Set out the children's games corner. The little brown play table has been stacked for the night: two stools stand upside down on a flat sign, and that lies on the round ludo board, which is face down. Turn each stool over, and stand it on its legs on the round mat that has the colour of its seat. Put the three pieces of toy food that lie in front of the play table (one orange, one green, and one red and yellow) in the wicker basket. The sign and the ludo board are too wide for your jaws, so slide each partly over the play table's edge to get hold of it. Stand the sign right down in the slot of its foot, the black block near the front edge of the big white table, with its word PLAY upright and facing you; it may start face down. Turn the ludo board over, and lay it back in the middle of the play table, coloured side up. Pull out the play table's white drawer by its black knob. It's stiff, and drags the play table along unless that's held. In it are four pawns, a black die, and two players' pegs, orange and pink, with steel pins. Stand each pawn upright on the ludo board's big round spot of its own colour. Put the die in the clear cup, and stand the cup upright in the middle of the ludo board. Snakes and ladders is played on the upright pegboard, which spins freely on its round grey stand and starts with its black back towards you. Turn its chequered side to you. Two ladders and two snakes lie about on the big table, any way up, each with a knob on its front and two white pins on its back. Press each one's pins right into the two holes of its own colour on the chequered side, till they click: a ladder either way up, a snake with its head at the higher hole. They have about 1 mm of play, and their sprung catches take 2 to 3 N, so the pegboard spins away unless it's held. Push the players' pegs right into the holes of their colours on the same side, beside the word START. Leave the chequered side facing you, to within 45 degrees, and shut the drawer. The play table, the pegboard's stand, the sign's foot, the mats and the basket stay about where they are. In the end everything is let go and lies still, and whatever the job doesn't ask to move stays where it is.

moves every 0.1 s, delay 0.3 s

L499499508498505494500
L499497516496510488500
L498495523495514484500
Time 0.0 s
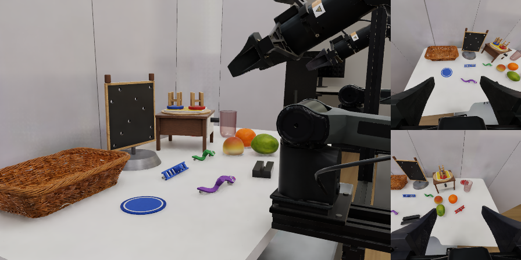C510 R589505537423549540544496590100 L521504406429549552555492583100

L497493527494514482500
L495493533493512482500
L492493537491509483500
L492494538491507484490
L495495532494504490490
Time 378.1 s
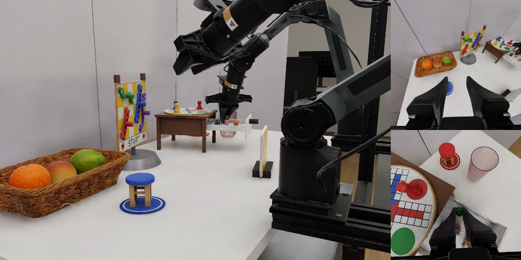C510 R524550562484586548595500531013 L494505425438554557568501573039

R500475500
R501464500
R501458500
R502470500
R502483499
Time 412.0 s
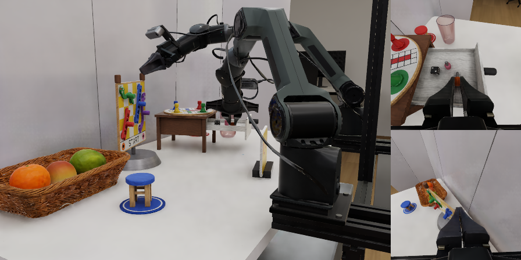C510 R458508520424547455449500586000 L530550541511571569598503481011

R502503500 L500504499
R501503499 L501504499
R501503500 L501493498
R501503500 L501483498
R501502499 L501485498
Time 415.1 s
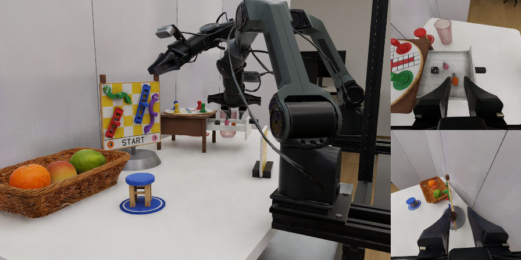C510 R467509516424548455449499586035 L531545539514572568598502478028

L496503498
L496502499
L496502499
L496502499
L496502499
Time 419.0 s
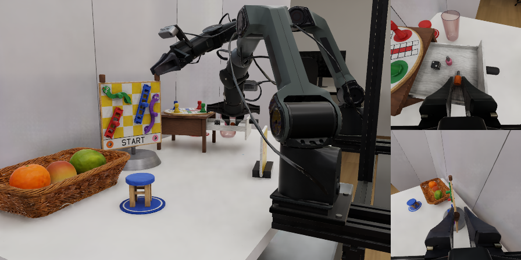C510 R468508514423546456450499586021 L529552540506572569599502489017

R502510498 L500500500500500500483
R502510498 L500500500500500500486
R502510498 L500500500500500500486
R502510498 L500500500500500500486
R502510498500499498494
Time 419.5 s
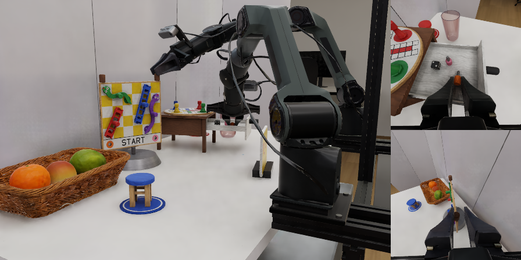C510 R468508514423546456450498586021 L529552540506572569599502489015

R502510498500499498494
R501510498
R501510499
R502510499
R502510499
R501510499 L500491499
R501509499 L500485499
R501510499500499497500 L500481499
R501509499500499497484 L501478499
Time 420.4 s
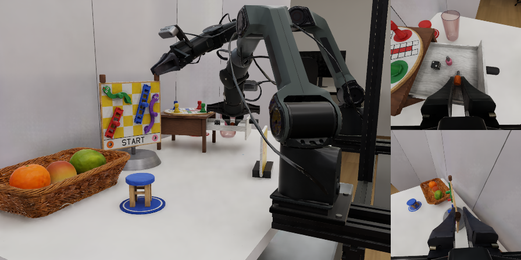C510 R468508513423545456450498586016 L529552540506572569599502489015

R501509499500499497484 L501478499
R501509501 L502481499
R501508502 L502483499
R501508502 L501484499
R501508502 L501483498
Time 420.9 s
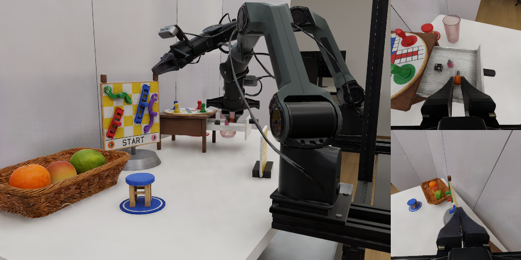C510 R468508513423545456449498586000 L529547540506572569599502490015

R501508502 L501485498
R501508502 L501489499
R501508502 L501491499
R501509502 L501492499
R501510502 L501493499
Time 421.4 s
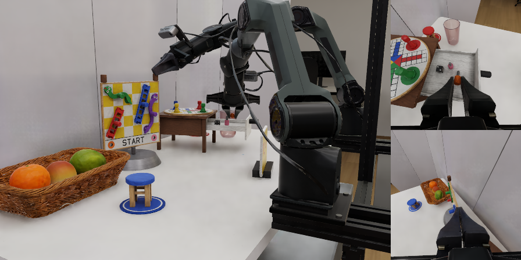C510 R468508513423546456449498586000 L529544540506572569599502489015

R501509502 L501493499
R501509502 L501494499
R501509502 L501495499
R501509502 L500497500
R501509502
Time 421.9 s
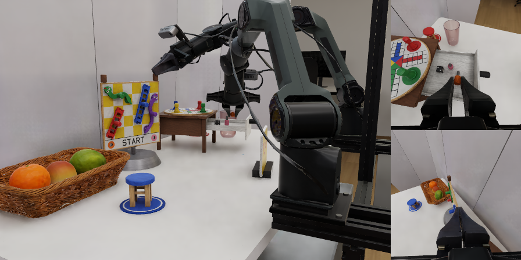C510 R468508513423546456449498586000 L529543540506572569599502489015

R501509502
R501509502
R501509502
R501509502
R501509502
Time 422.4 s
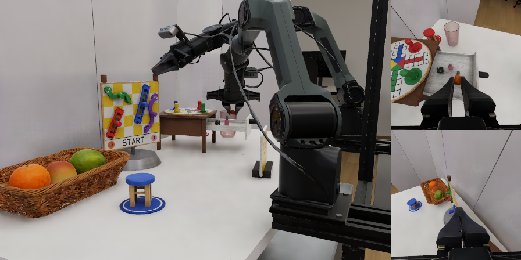C510 R468508513423546456449498586000 L529542540506572569599502489014

R501509502
R501509502
R501509502
R501508502 L489501489501495500490
R501506502 L479501478503491500490
R501505502 L469500471504487501490
R501505502 L474499479504489501490
R501503502 L470498479504488502490
R501502502 L468499475505487501490
R501500502 L464500470505485502490
L471500478504488502490
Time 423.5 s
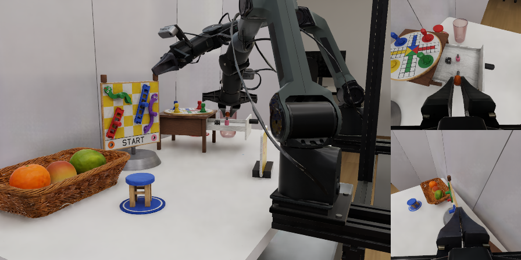C510 R468508513423546456449498586000 L524542532499570571600503499014

R501499502 L470500478504488503490
R502497502 L468501475504487503490
R502495502 L463503470504484503490
R502495502 L470502477504487502490
R503494503500500500540 L469503477504487503490
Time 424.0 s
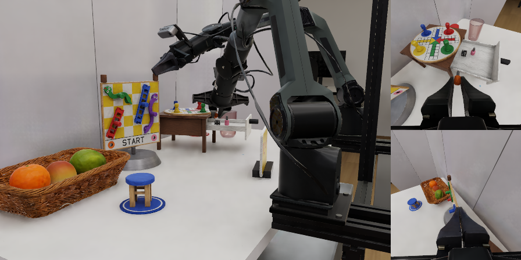C510 R468509513424547456449499586000 L514542522486566573599506514014

R504493503500500500540 L467504475503487504490
R505491504500500500529 L463506470503485506490
R504491502500499501509 L471504477502489505490
R507490503 L470505477502488505490
R509489504 L467507474502487506490
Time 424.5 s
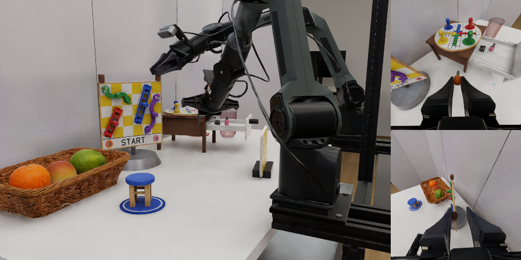C510 R469509513424548456450500586031 L504543514473563573595509529014

R511488504 L461509469502485507490
R508488505 L459511468501484508490
R505487505 L459513468500483508490
R500476504500501505500 L460516468499483508490
R498469503499501507500 L461520466498484509490
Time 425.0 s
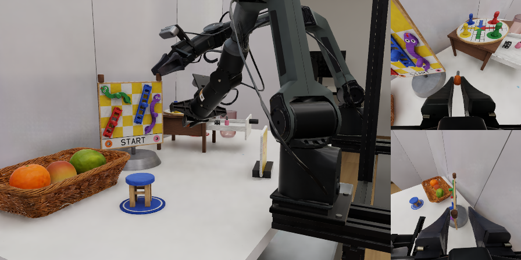C510 R471511513426550455449501586039 L491545503455557568588515545014

R497468502499501507500 L461522465497484509490
R497467502499501507500 L463521467497484509490
R497468502499501507500 L463521467496484509490
R498474502499501505500 L464520467495485510490
R499484501498501503500 L467519468495486509490
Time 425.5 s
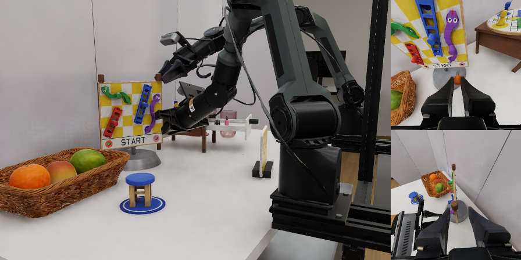C510 R472514515428553455448501585039 L477549493436550558575524562014

R500493500 L476514475496489507490
L480512478496491506490
L482510481497492506490
L482510482497492505490
L483508483497492505490
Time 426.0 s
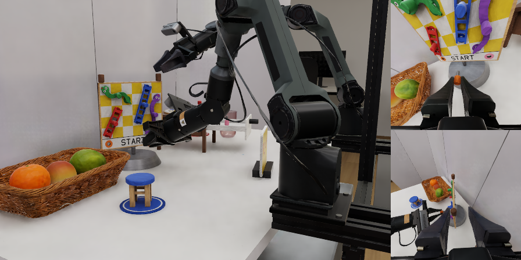C510 R471507515425548455448498586039 L466555484423545545561534572014

L486507484497493504490
L487507486497494504490
L488507486498495504490
L488507486498495504490
L489506486498495503490
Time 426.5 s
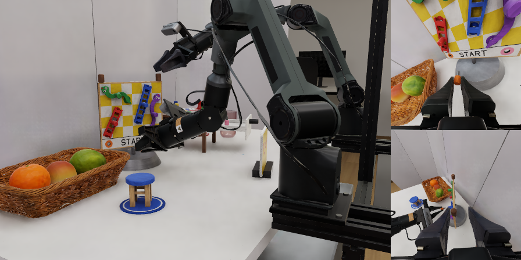C510 R471506515424548455448499586039 L461557480417541538554538575014

L491505489498495503490
L493504491498496502490
L495504492498497501490
L496504492498498501490
L496504492
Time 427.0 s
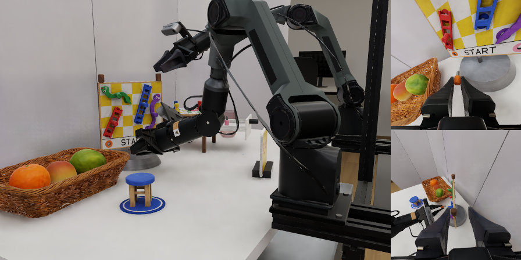C510 R472507515425548455448499586039 L458559478415539535550541576014

L496504492
L497503493
L498503495
L499502497
L500502498
L501501498
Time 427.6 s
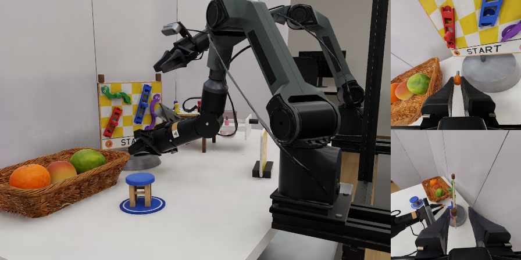C510 R472507515425548455449499586040 L457559477414538533548542577014

hold
hold
hold
hold
hold
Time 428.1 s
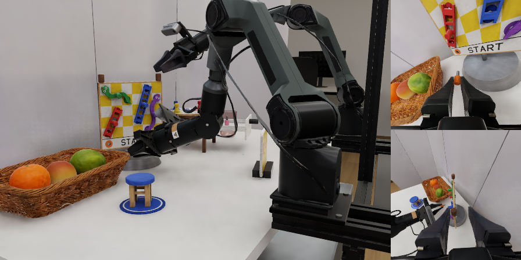C510 R472507515425548455449499586040 L457559476414538533548543577014

R502500498
R504499495
R506499493
R506499490
R503499492
R500499496
R496503497
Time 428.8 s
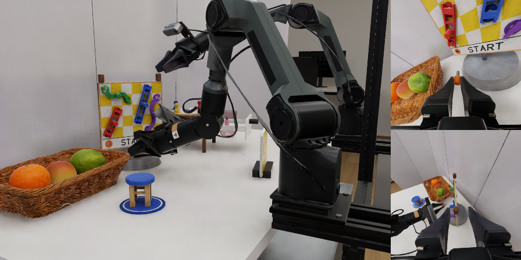C510 R474507514425549455448500586040 L457560476414539532548543576014

R493508497
R492511495
R491515495
R491518495
R491518496
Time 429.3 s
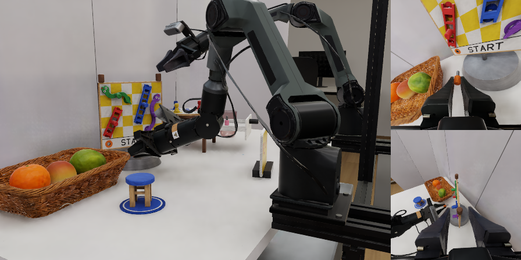C510 R474506512425548454448501586040 L457560476414539532548543576014

R493514497
R495510498
R496507499
R497506499
R497506499502500500487
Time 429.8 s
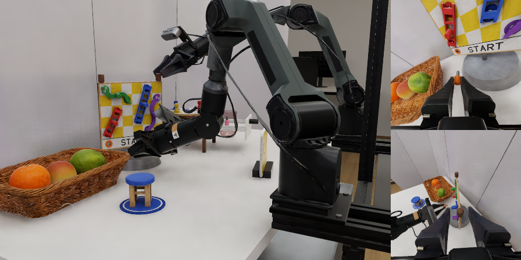C510 R472510511425548454448501586040 L457560476414539532548543576014

R497505499502500500487
R498503499501500500494
hold
hold
hold
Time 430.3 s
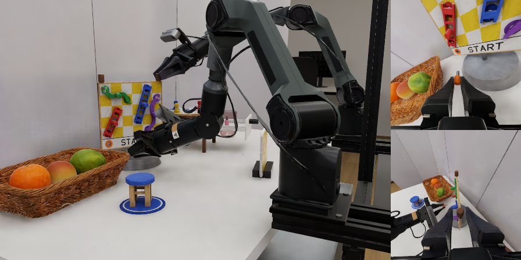C510 R471512510425548455448500586028 L457560476414539532548543576014

hold
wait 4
R500500500500500500493
R500500500500500500493
hold
hold
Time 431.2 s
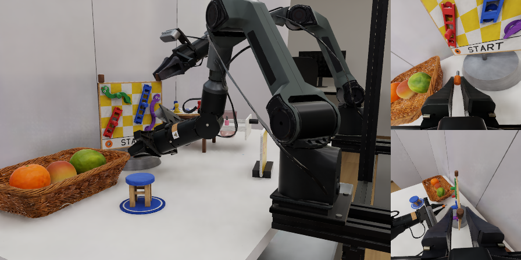C510 R471512510425548455448500586028 L457560476414539532548543577014

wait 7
R500500500500500500494
R500500500500500500494
hold
hold
hold
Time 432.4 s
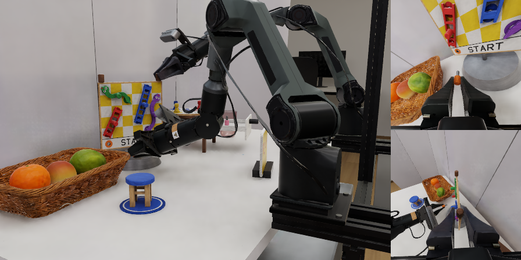C510 R471512510425548455448500586017 L457560476414539532548543577014

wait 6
R500500500500500500484
R500500500500500500484
R500500500500500500485
R500500500500500500485
R500500500500500500485
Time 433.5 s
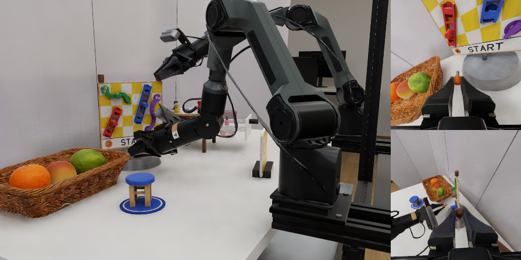C510 R471512510425548455448500586016 L457560476414539532548543577014

R497500504
R494500507
R493499508
R493499507
R494499505
R494499504
R495499503
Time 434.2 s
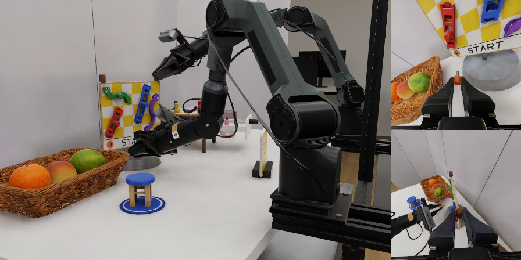C510 R469512513424548456450500586016 L457560476414539532548543577014

R496499502
hold
hold
R501499498
R501499497
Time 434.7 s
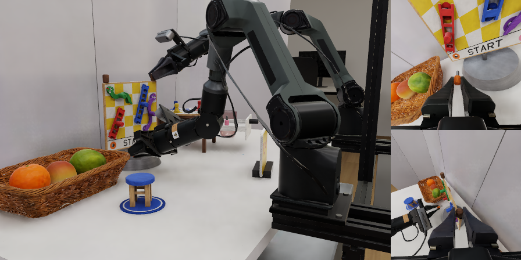C510 R466512516424548456450500587016 L457560476414539532548543577014

R501499497500499500514
R501499497500499500506
R501500498
hold
hold
hold
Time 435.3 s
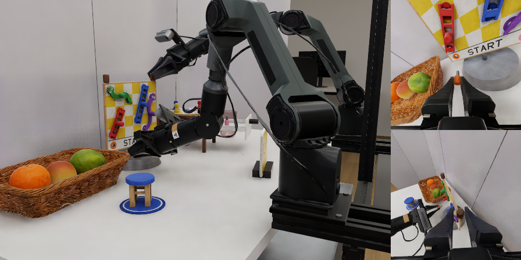C510 R466512516424548456449499586024 L457560476414539532548543577014

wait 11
R500499500500500500494
R500499500500500500494
hold
hold
hold
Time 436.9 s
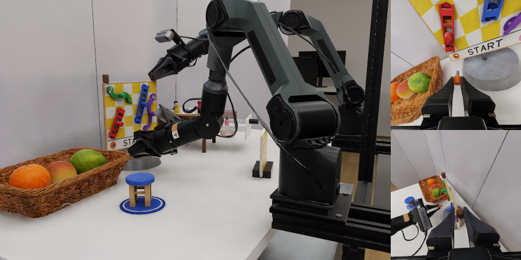C510 R466512515425548456449499586019 L457560476414539532548543577014

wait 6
R500499500500500501484
R500499500500500501484
R500500500500500500485
R500500499500500500485
R500499499500500500485
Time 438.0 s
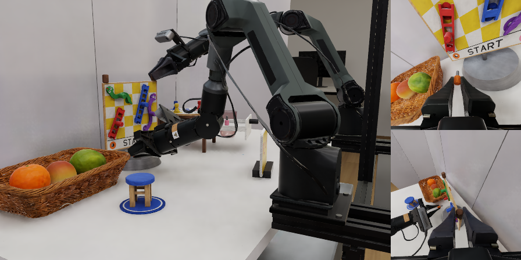C510 R466512515425548456449499586016 L457560476414539532548543577014

R500500500
R500501499
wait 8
L493497503500502500490
L488494505500504499490
L486492506499506499490
L489491509500506499490
L491492511499505500490
L493494511499504500490
L493495511499504500490
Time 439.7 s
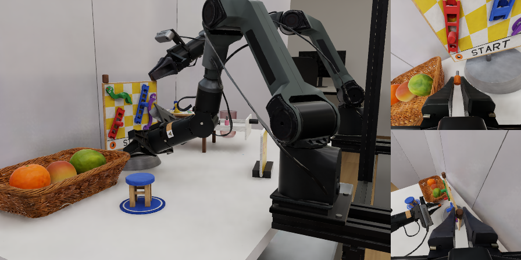C510 R466512515425548456449499586016 L454559476415540534550542576014

L492496511500504500490
L492496511500503501490
L493496510499503501490
L496498507499503500490
L498501505498503500490
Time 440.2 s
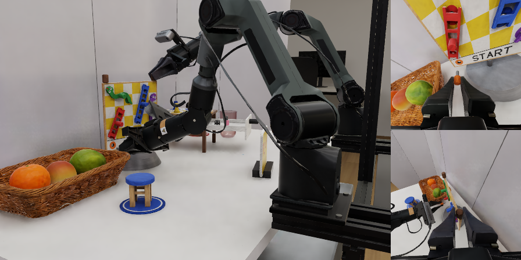C510 R466512515425548456449499586016 L451557478416540536552542575014

L499501505
L500501505
L500501505
L500501505
L500501504
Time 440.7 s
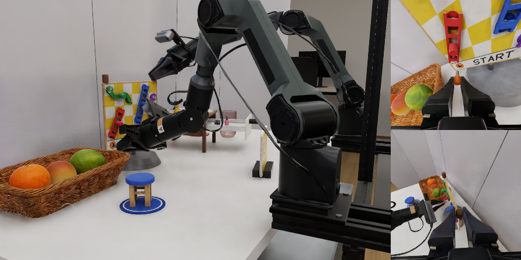C510 R466512515425548456449499586016 L450556479416540537553542574014

L500501502
L500502500
hold
hold
hold
hold
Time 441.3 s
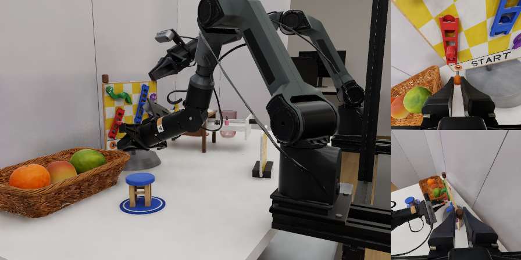C510 R466512515425548456449499586016 L450556480417540538554543573014

hold
L499501501
L498501502501501499490
L497501503
L496501504501502499490
L496500504
L497500503
L498500502
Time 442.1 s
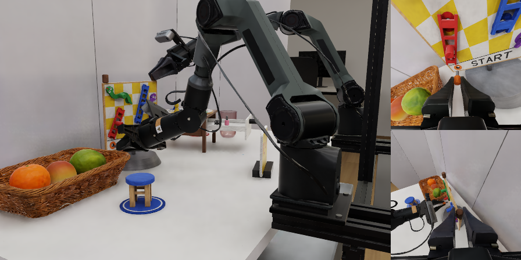C510 R467512515425548455449499586016 L449557481417540539555543572014

hold
hold
hold
hold
L500499502
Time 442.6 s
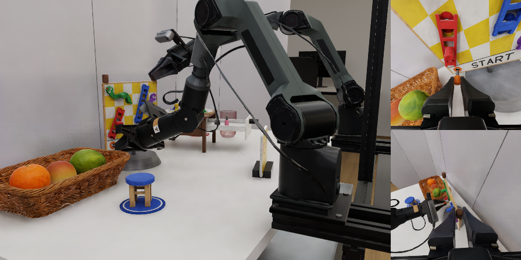C510 R467512515425548455449499586016 L448557482418541540556542571014

L499498502
L498498503
L498499502
L498499502
L498500501
L497500501
L497500502
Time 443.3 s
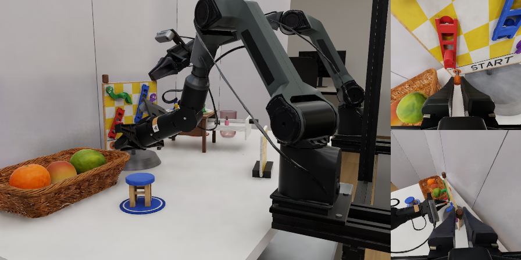C510 R467512515425548455449499586016 L447557483418541541556541572013

L498500501
hold
hold
hold
L499499501
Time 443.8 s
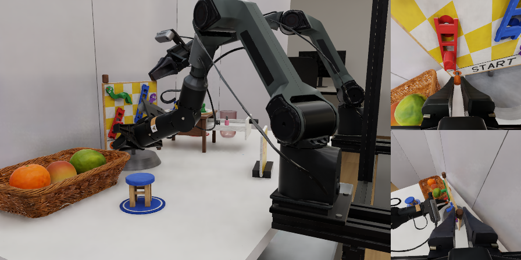C510 R467512515425548455449499586016 L446557483418540541556541572013

L497499503
L496499504
L495500504
L495500504
L495500503
L497499502
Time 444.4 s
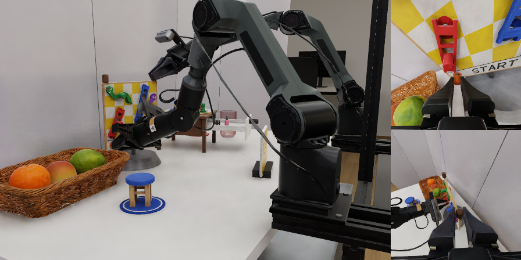C510 R467512515425548455449499586016 L445557484418541541556542571013

L498500502
hold
hold
R499500502
R499500502
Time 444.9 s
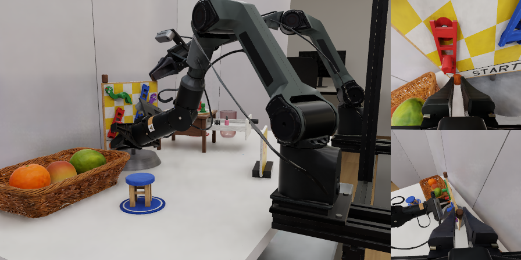C510 R467512515425549455448500585016 L444557485418541540556542572013

R498500502
R498500502
R498500502
R498500503
R498500503
R497500503
R497500503
R497500503 L498499502
R497500503 L497499503
R497500503 L497499503
R497500504 L498499502
R496500505
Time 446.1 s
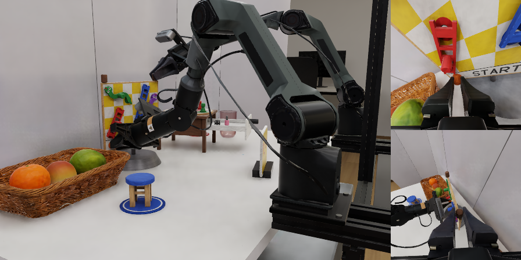C510 R468512514426549454447500585016 L444557486418541540556542572013

R496500505
R496500505
R496500505
R496500504
R496500505
R496500505
R496500505
R496500505
R496500505
R496500505
R496500505 L500500500501500500507
R496500505
R496500505
R496500505
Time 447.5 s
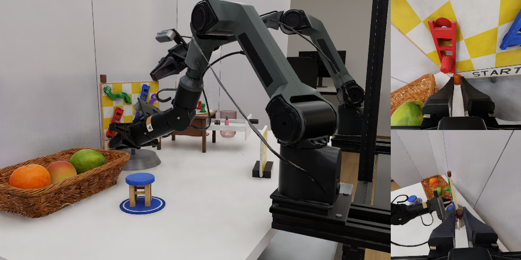C510 R468512514426549454447500585016 L443557486418541540556542571013

R496500505
R496500505 L500500500500500501514
R496500505
R496500504 L501500500499500501494
R496500504 L502500501499500500488
